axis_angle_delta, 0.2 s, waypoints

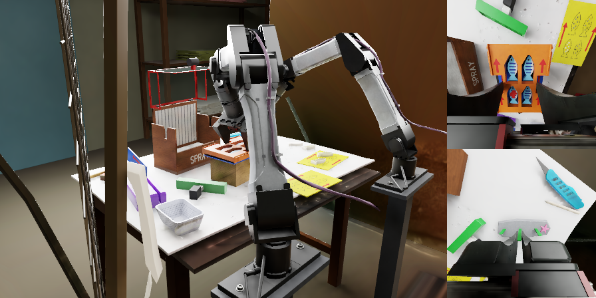R 517 -269 78, 53 25 -81, 45 -89 3, 8. L 354 22 113, 5 -50 -87, -100 -7 -1, 76. Camera -345 777 427, 68 -67 -31, -71 -71 -1

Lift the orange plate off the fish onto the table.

right position: 0.4 -0.4 0.4; rotation: 0.06 -0.18 0.98 5.6; gripper: 0.0
left position: -0.1 -0.1 2.6; rotation: -0.62 -0.79 0.00 3.4; gripper: 6.0
